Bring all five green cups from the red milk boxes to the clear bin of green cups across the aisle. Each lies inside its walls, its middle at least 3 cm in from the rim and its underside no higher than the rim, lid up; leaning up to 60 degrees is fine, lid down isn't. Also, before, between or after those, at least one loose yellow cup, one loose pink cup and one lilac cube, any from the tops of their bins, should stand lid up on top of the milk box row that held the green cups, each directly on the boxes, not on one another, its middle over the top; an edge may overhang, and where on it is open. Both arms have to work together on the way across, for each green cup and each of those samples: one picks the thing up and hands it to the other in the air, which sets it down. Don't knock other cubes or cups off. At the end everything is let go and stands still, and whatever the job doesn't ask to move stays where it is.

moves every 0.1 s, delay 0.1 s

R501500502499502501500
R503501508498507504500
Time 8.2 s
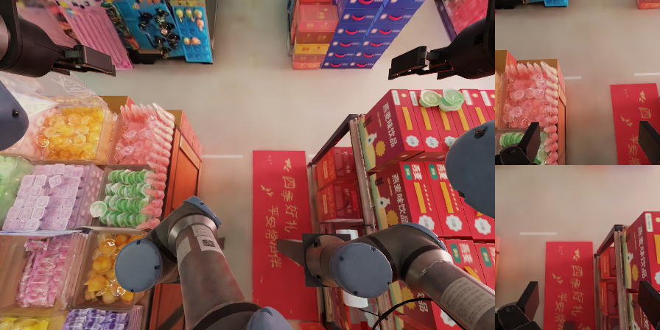C571 R582586329502589546600499498088 L422584332501587549600501496087

R507503518496514508500
R513507528494522512500
R521511538492529516500
R530517547490536519500
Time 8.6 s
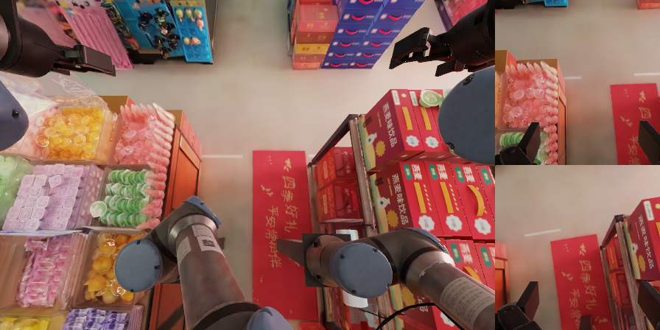C571 R585588336501592540597508479088 L422584332501587549600501496087

R542523554489541522500
R554531557488545524500
R569540557488549525500
R582550554488551526500
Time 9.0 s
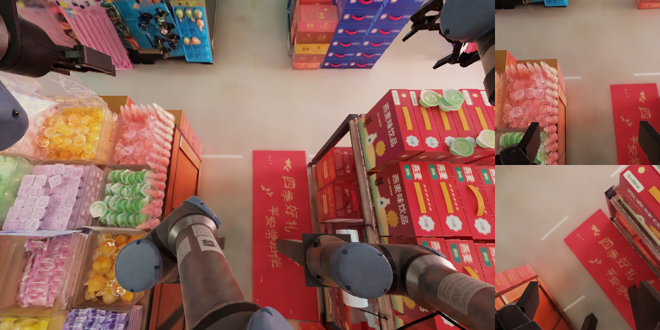C571 R601597355492596528569526432088 L422584332501587549600501496087

R594558548488552526500
R603564537489552526500
R607568526489551526500
R607571513490548525500
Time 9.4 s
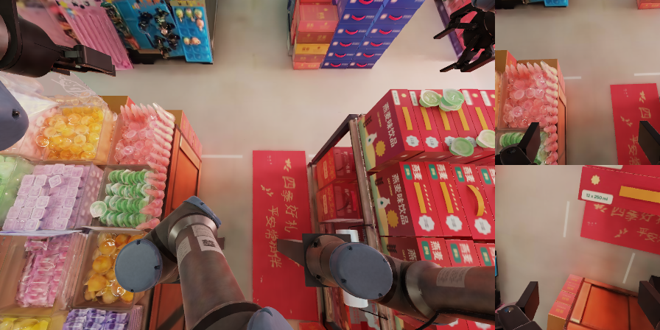C571 R634618371478595524504525403088 L422584332501587549600501496087

R601569503491543523500
R590564494493538520500
R575555489494531517500
R556543488496524513500
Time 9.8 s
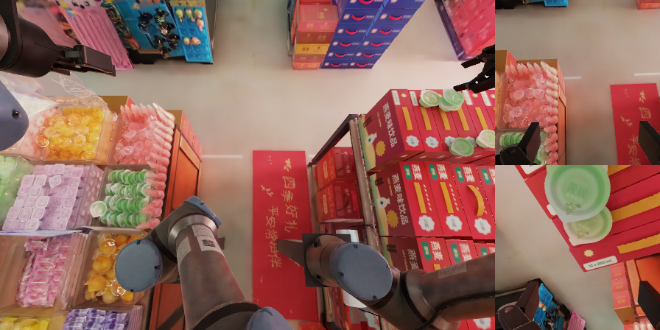C571 R669642372465589529450508414088 L422584332501587549600501496087

R535526492497514508500
R515512496499506504500
R504502500
hold
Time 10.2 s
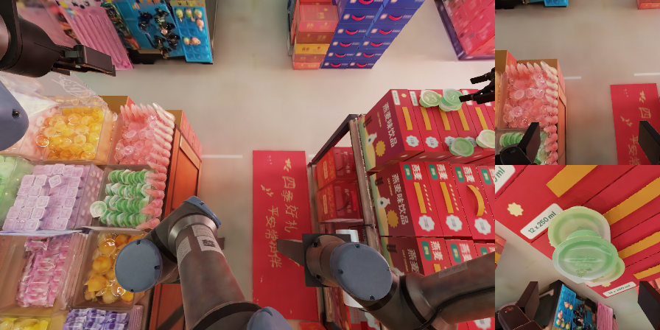C571 R681651369462587532435500424088 L422584332501587549600501496087

hold
hold
R503505498 L500500500500489494500
R506510497 L500500500500478488500
R507514496 L500500500499470483500
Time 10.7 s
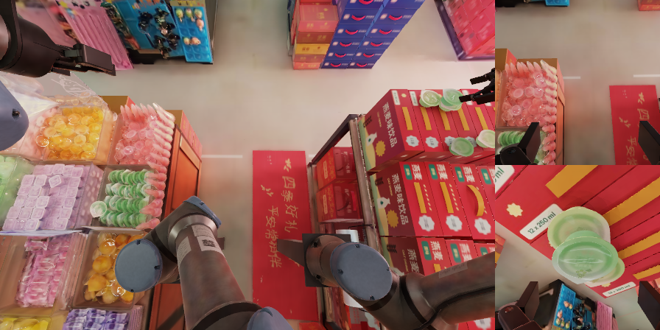C571 R682652369462587532435500424088 L422584332501587549600497503087

R506515496 L500500500499470483500
R504515497 L500500500499470483500
R503515498 L500499500500469483500
R501514499 L500499500500469483500
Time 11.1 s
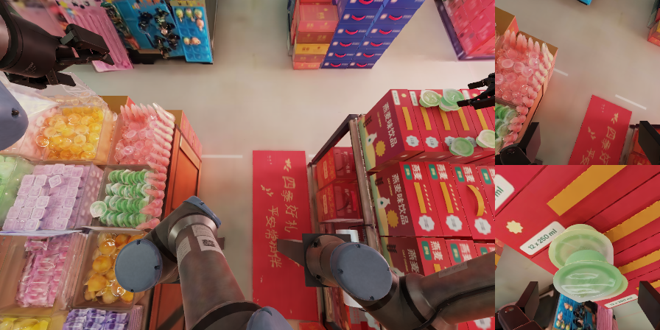C571 R684657368462587532435500424088 L423585332501587549589476540087

R500512499 L500500500500470483500
R500510499 L500500500499470483500
R500509499 L500501500499470483500
R500508500 L500500500499470483500
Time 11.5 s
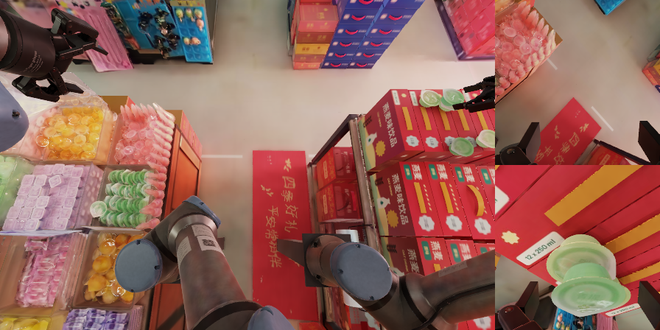C571 R684661368462587532435500424088 L423585332501587549561460569087

R500507500 L500500500500470483500
R500504500 L500500500500470483500
L500500500500469483500
R500501500500500500460 L500500500499481489500
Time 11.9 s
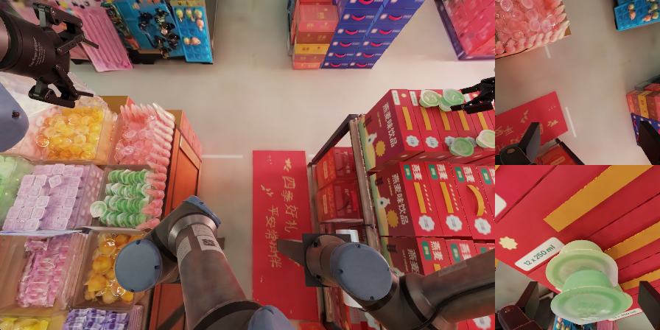C571 R684662368462587532435500424088 L422585332501587549521452585087

R500501500500500500460 L500500500500491495500
R500500500500500500460
R500500500500500500473
R500500499500500500485
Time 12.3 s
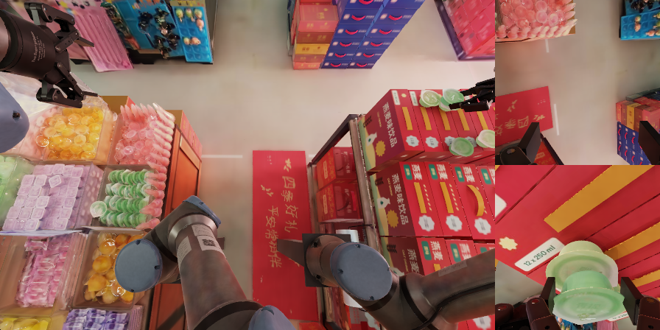C571 R684663368462587532435500424061 L423584332501587549507451587087

R500500499500500500485
R500500499500500500485
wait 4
R500495500
R500491500
R500488501
R500488501
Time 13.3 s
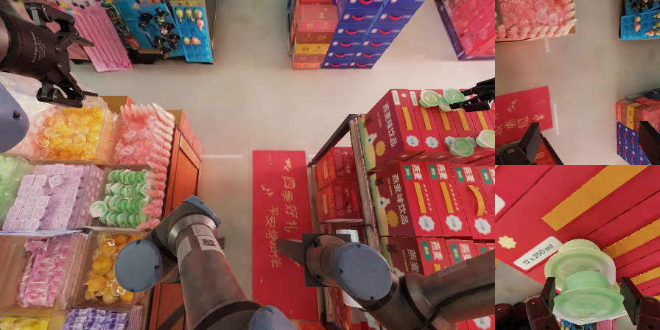C571 R684661367461587532435499424061 L423584332501587549507451587087

R500489501
R500490501
R501490501
R501491501
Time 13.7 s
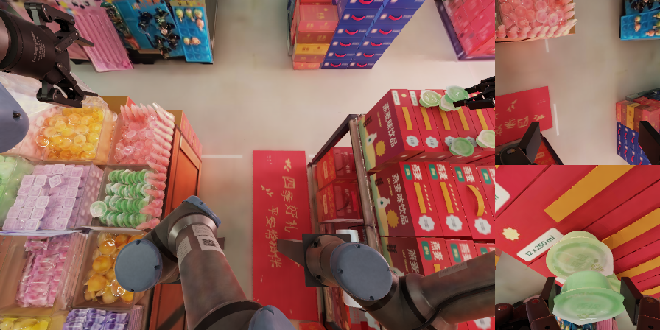C571 R684658367462587532435499424061 L423584332501587549507451587087

R500492501
R500493501
R500493501
R500493501
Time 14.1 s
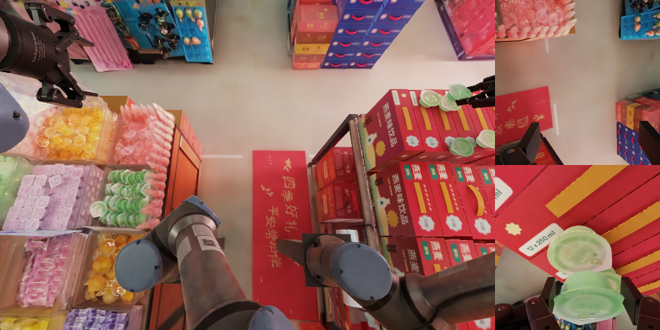C571 R684656367462587532435499424061 L423584332501587549507451587087

R500494501
R500495501
R501495501
R501495501
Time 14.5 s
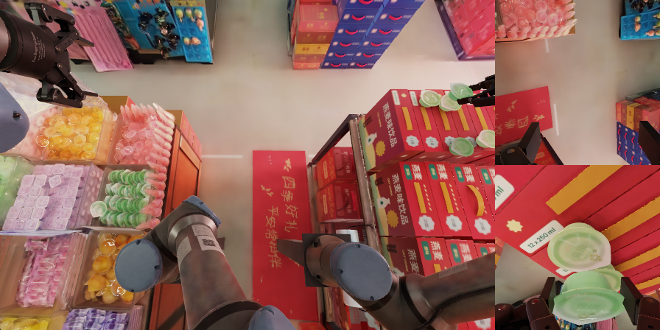C571 R684655367462587532435499424061 L423584332501587549507451587087

R500495501
R500495501
R500495501
R500495501
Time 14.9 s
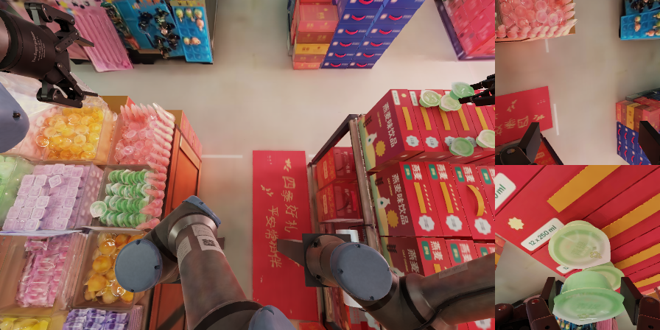C571 R684653367462587532435500424061 L423584332501587549507451587087

R500495501
R500495501
R500495502
R500495502
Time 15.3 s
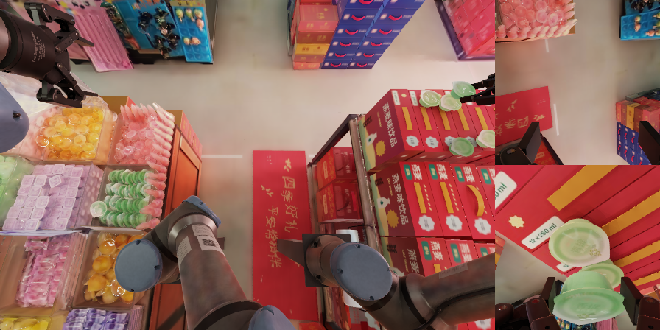C571 R684652367462587532435500424061 L423584332501587549507451587087

R501496501
R500497501
R500498501
R500498501
R500498501
R500498501
hold
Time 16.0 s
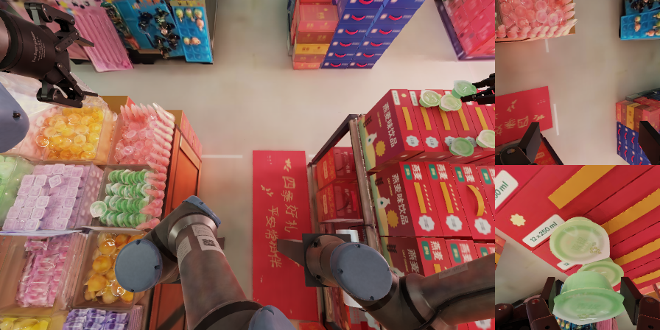C571 R684652367462587532435500424061 L423584332501587549507451587087

hold
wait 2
R494500504
R476499515500498500490
R449498530500495499490
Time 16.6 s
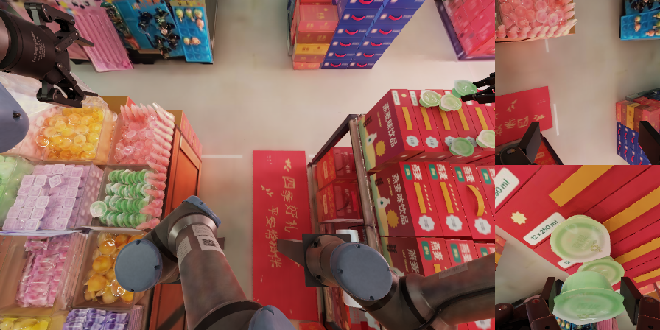C571 R683651368462587532435500424061 L423584332501587549507451587087

R420497543499492499490
R394496549499489499490
R371495549499487499490
R351495543499485499490
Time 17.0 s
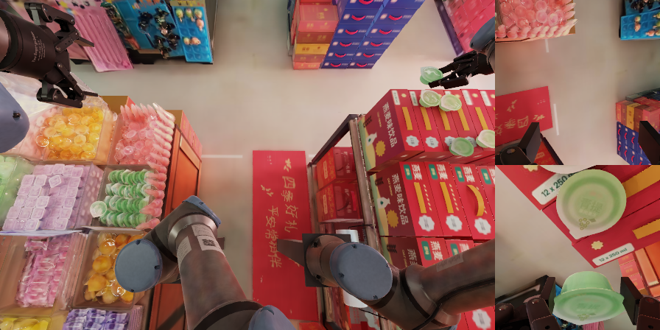C571 R653650383459587527444500417061 L423584332501587549507451587087

R400497525500490500490
R392498516500490500490
R374498506500488500490
R385499504499489499490
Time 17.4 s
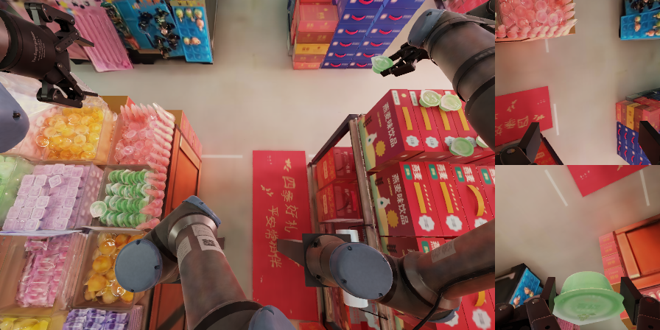C571 R602648393456588520459500409060 L423584332501587549507451587087

R388499492500489500490
R378500480500488500490
R389500480500489500490
R399500471500489500490
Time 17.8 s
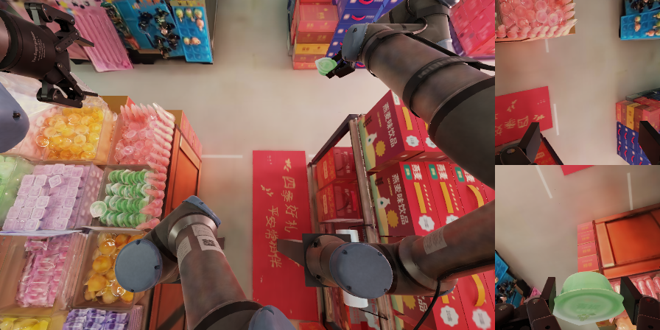C571 R564648389454588514471500404060 L423584332501587549507451587087

R398501460501488500490
R407501462500489501490
R421501458500491501490
R425502453500491501490
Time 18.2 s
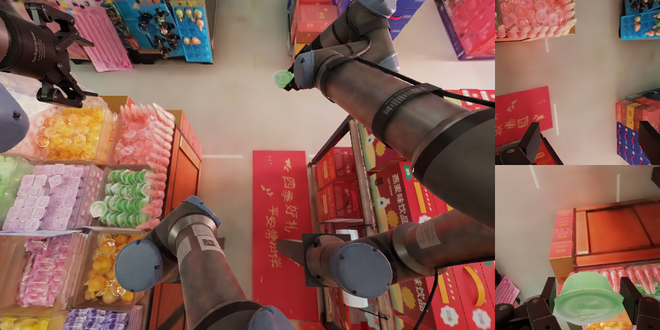C571 R531647376452587508484500401060 L423584332501587549507451587087

R406503435500488501490
R429502444500490501490
R450503455500492501490
R471502472500495500490
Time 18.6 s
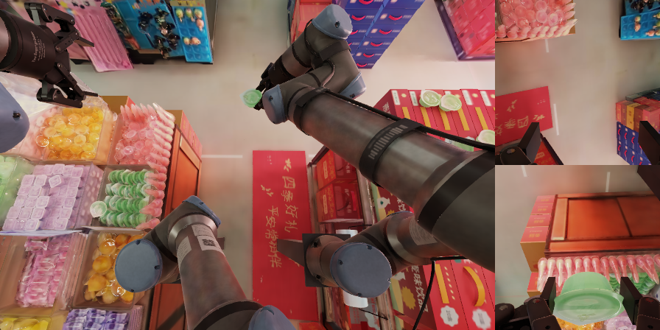C571 R504648357450587502496500400060 L423584332501587549507451587087

R488502487
R498501497
R501502499
R501502499
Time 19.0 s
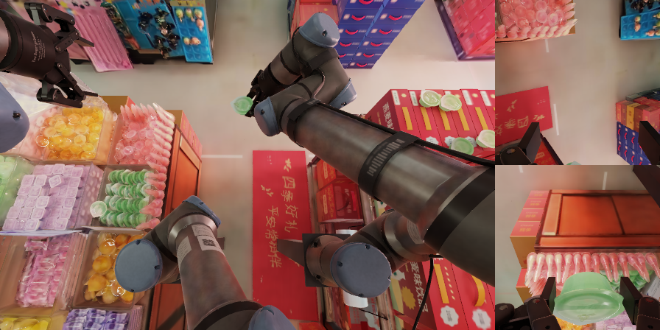C571 R499648352450587501499500400060 L423584332501587549507451587087

hold
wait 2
L502502502499500499500
L507508508497500497500
L515517516493500495500
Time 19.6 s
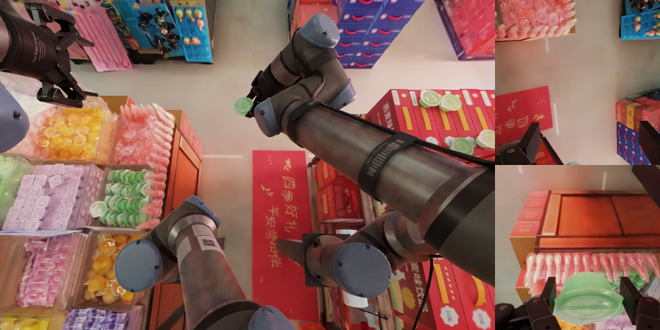C571 R499648352450587500499500400060 L423586333502588548506452587087

L525526524490500494500
L536535530487500493500
L548544534485500493500
L559551535483499495500
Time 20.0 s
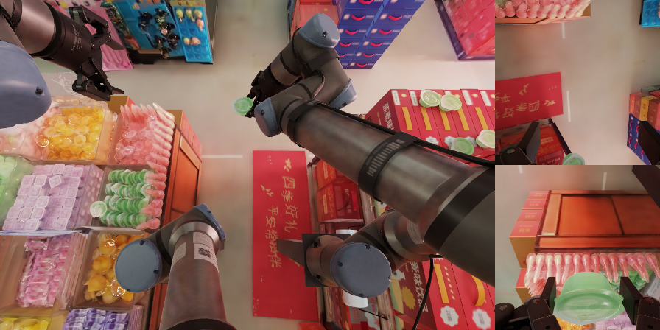C571 R499648352450587500499500400060 L433595341509592537503463593087

L570558532482499498500
L578562526482499501500
L582564518484499504500
L582562510486499506500
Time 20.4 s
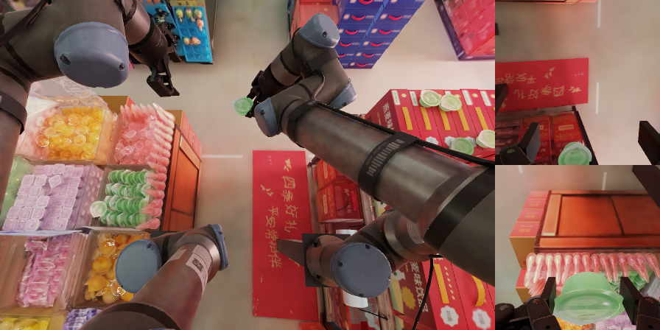C571 R499648352450587500499500400060 L458616352511598516501484599087

L577558503489499507500
L567550497491500507500
L552539495494500506500
L533525495496500504500
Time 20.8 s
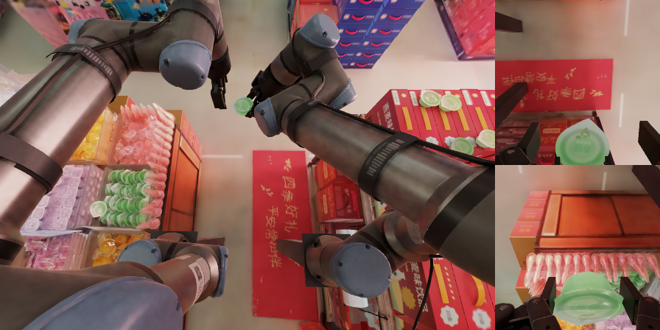C571 R499648352450587500499500400060 L486638352501600501501499600087

L515511498
L504502500
hold
hold
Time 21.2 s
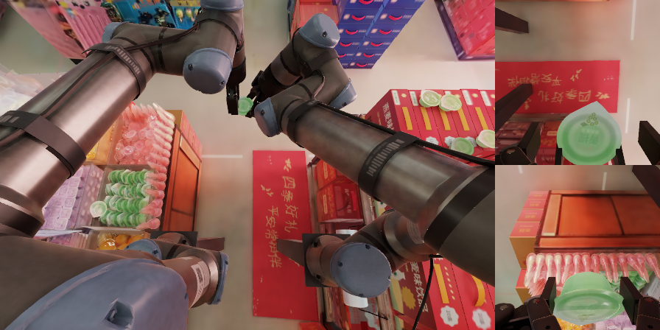C571 R499648352450587500499500400060 L490641352500600499501501600087

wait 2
L502503501
L505507500
L505509501
L504510499
L502511500
L501512499
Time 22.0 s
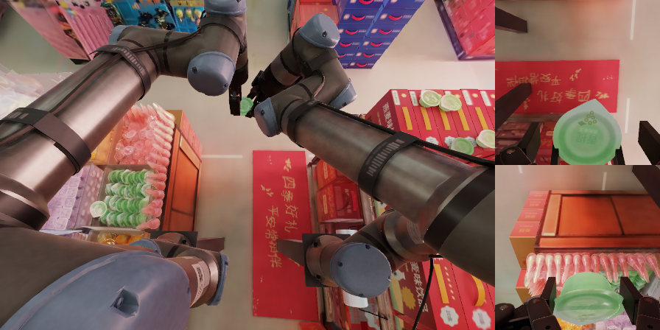C571 R499648352450587500499500400060 L491643352500600500501500600087

L500511499
L500509499
L500507499
L500506499
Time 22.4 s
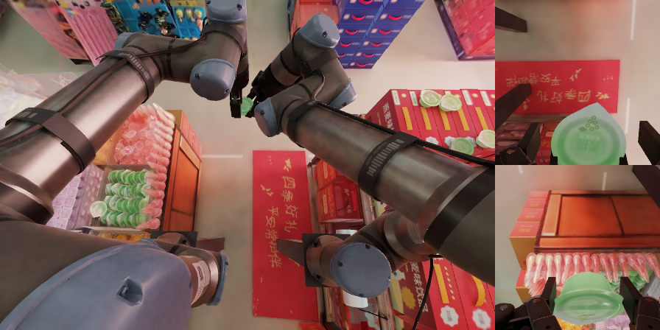C571 R499648352450587500499500400060 L492647352500600500501500600087

L500504499500500500460
L500503500500500500460
L500502500500500500460
L500501499500500500473
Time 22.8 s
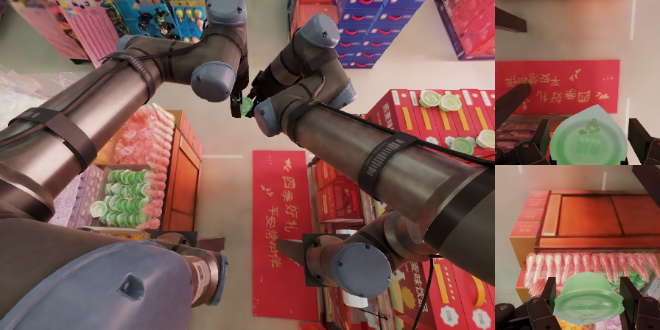C571 R499648352450587501499500400060 L492648352500600500501500600061

L500501499500500500485
L500501499500500500485
L500501499500500500485
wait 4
R499499500500500500528
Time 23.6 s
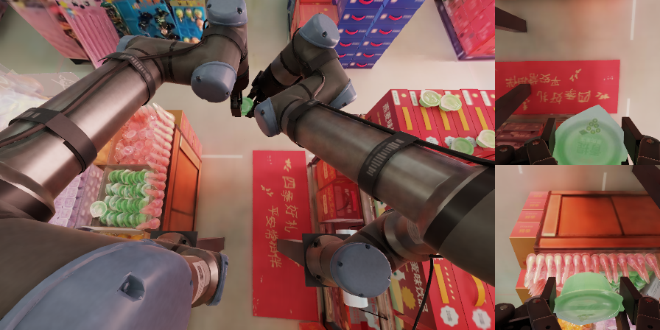C571 R499649352450587500499500400060 L492648352500600500501500600061

R499499500500500500528
R499499500500500500528
R500500501500500500520
R500500501500500500508
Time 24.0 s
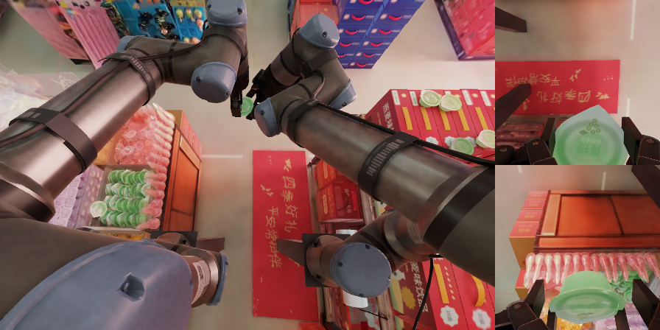C571 R499648352450587500499500400083 L492648352500600500501500600061

hold
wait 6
R501494500 L500497500
R501488500 L500493500
R501482500 L500491500
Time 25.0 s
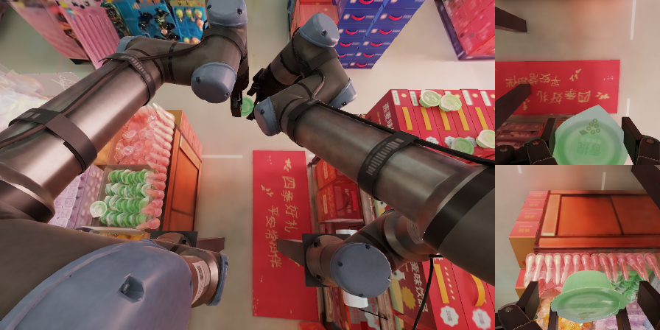C571 R499648352450587500499499400087 L492648352500600500501500600061

R501482500 L500489501
R502482500 L500490501
R502482500 L500489501
R501487500 L500493501
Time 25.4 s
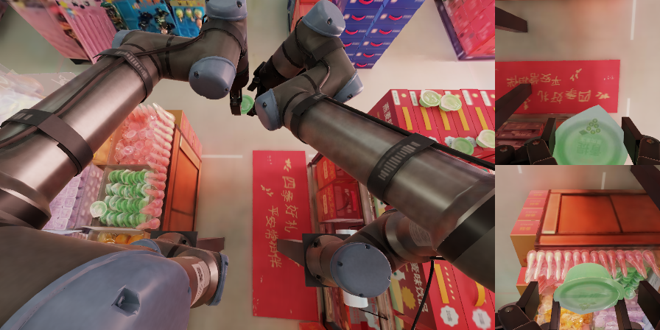C571 R499642352450587500499499400087 L492645352500600500501500600061

R500493500 L500496501
R500498499
hold
hold
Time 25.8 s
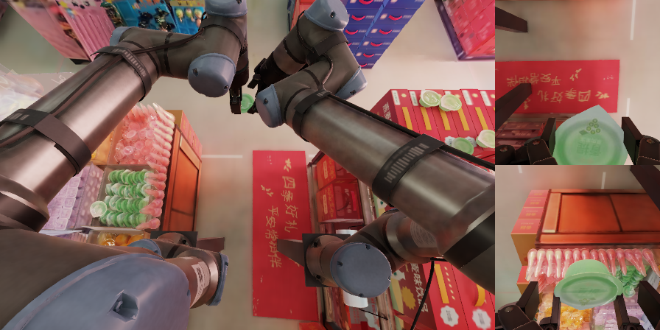C571 R500639352450587500499500400087 L492643352500600500501500600061

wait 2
L496502503
L484509512
L465520524
L444533534
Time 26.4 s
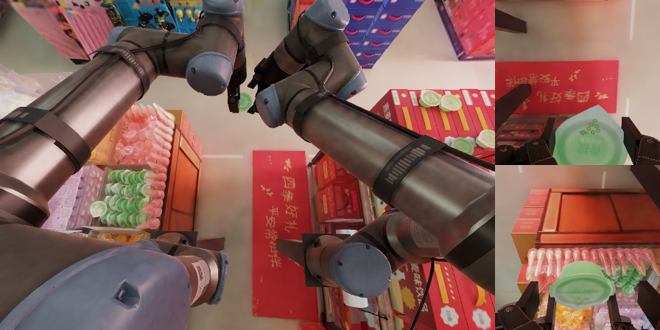C571 R500639352450587500499500400087 L488645355500600500501500600061

L424543538
L406552539
L388559534
L373565524
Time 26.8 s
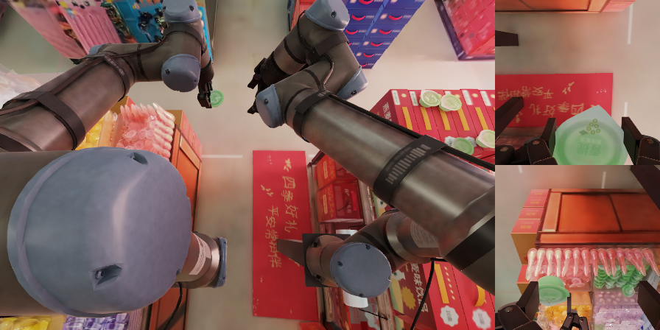C571 R500639352450587500499500400087 L460660368500600500501500600061

L362569510
L409546501
L407548490
L396553477
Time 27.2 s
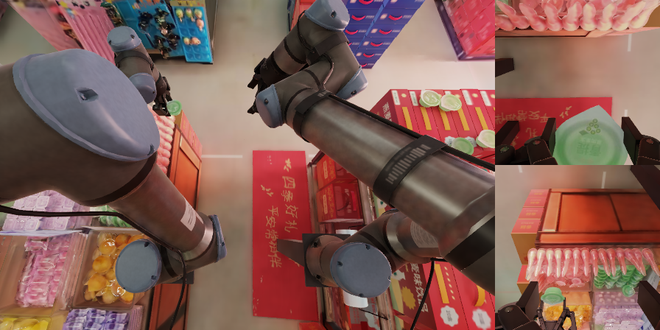C571 R500639352450587500499500400087 L419680372500600500501500600061

L406548478
L412547467
L409550454
L418545456
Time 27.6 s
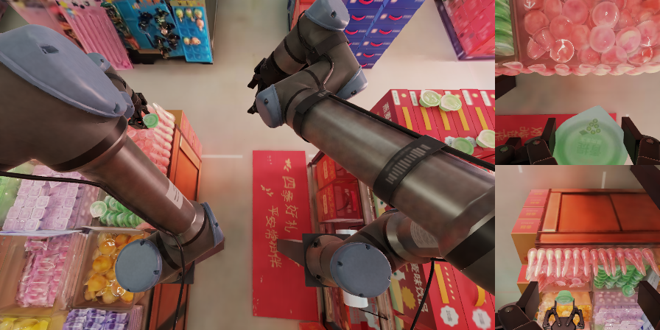C571 R500639352450587500499500400087 L386697363500600500501500600061

L429542450
L430543441
L411557417
L430549420
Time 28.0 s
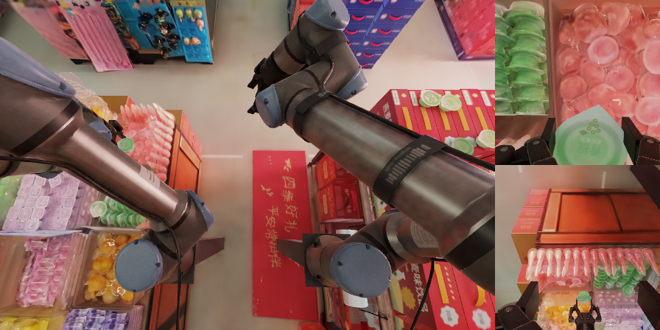C571 R500639352450587500499500400087 L356714343500600500501500600061

L447542426
L462534436
L474525451
L486516470
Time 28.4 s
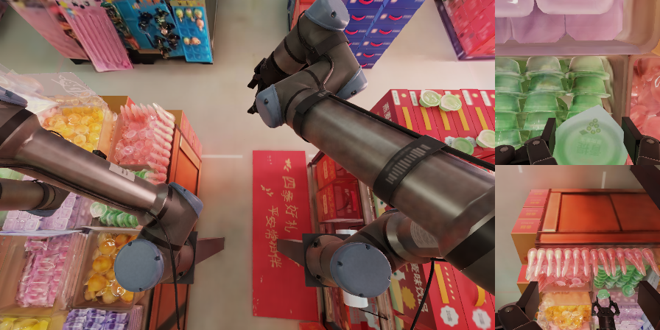C571 R500639352450587500499500400087 L337728318500600500501500600061

L495507486
L501503496
L501501498
hold
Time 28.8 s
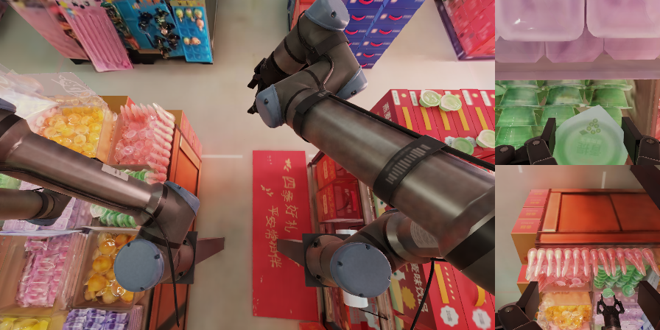C571 R500639352450587500499500400087 L334731312500600500501500600061

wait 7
R505501504500503500500
R522505514500509499500
R549511528499520497500
R579517540498530496500
R605521545498540495500
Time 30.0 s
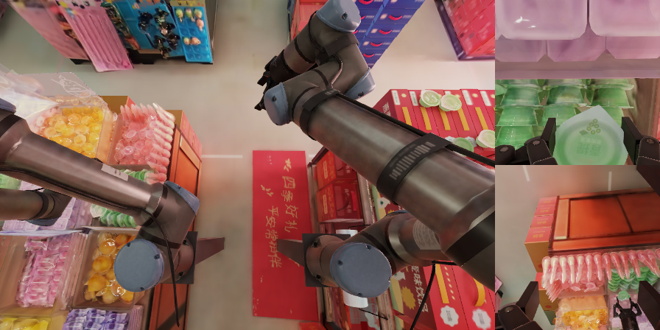C571 R510641358452588507484499401087 L334731312500600500501500600061

R630523544498548495500
R651524535498555496500
R603516519498537498500
R612516508499539498500
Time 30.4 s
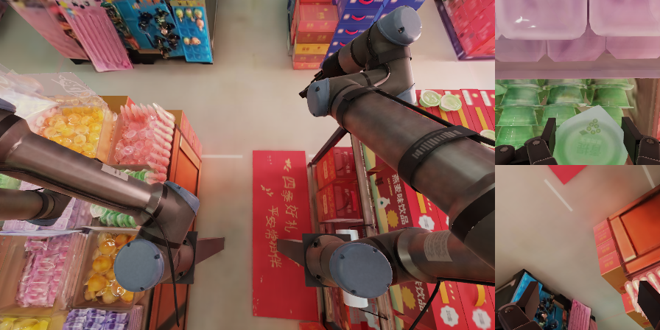C571 R555649373468590529432499427087 L334731312500600500501500600061

R631517496499545498500
R619515495500541498500
R617514480500542499500
R627514464502546499500
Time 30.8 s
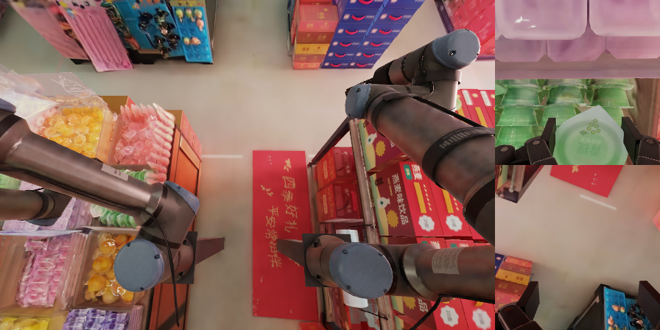C571 R596654372487591539406501467087 L334731312500600500501500600061

R616512466501541499500
R606511455502539499500
R606509442503542499500
R595509446503538499500
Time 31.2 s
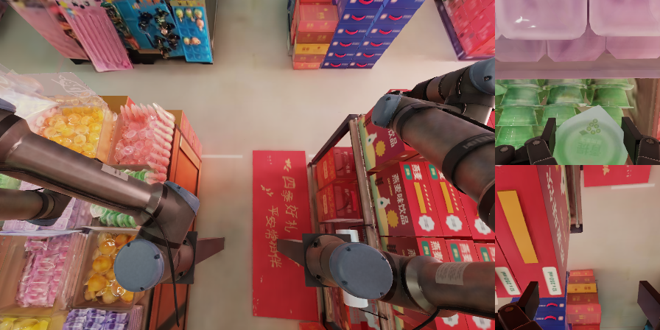C571 R636658359509590542402502518087 L334731312500600500501500600061

R579507444503533499500
R572506440503532499500
R587507421504540499500
R562504436504530498500
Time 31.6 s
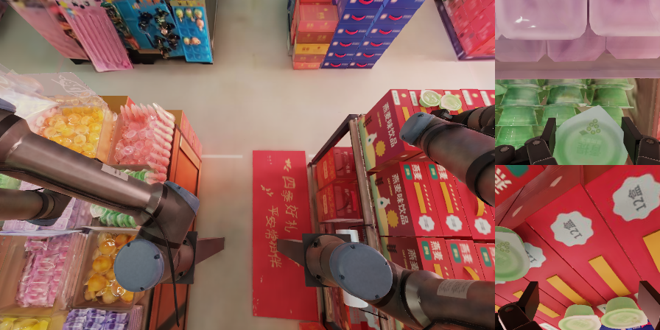C571 R668660337530588537421501561087 L334731312500600500501500600061

R537503459502519499500
R516502481501508499500
R504501495
hold
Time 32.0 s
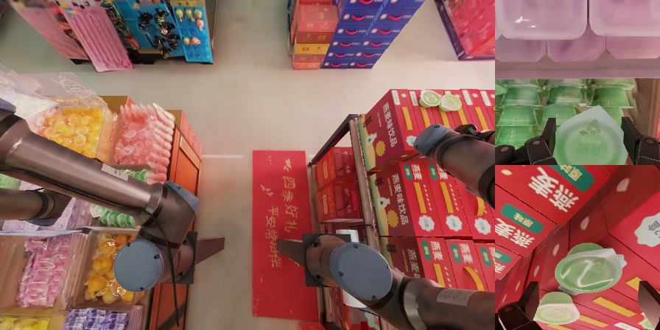C571 R681661323539587532436500577087 L334731312500600500501500600061

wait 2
R499505499
R497509499
R496512499 L500505500
R496512500 L500511500
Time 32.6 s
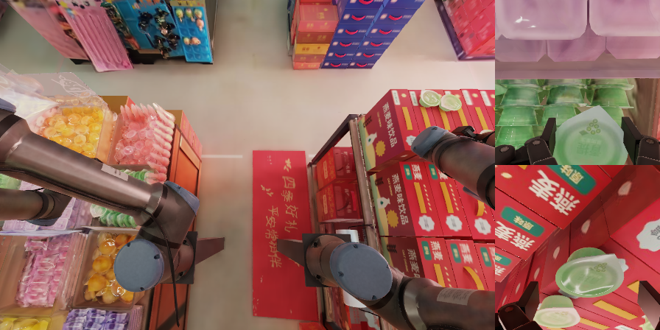C571 R681663322539587532436500577087 L334731312500600500501500600061

R498511500 L500515500
R499511501 L499515501
R500510501 L499513501
R500509500 L499512501
